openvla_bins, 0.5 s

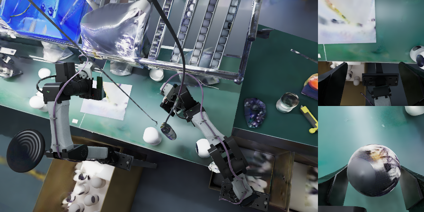R 60 -23 1100, -57 -22 79, 55 -82 16, 81. L -293 -61 981, 32 -17 93, 94 18 -29, 87. Camera 1259, -23 -30 -92

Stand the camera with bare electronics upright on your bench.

82 121 142 121 118 99 117 128 128 128 128 128 128 255
